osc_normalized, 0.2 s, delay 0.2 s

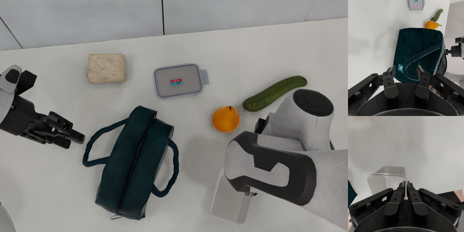R 261 -176 70, -24 19 -95, -40 -91 -8, 3. L 398 213 150, -27 -68 -68, -12 -68 73, 51. Camera 99 20 1017, 35 -4 -93, -11 -99 0

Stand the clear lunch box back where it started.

[0.003, 0.001, 0.003, 0.006, -0.001, 0.004, 0.99, 0.000, -0.002, 0.001, 0.000, 0.000, 0.000, -0.21]
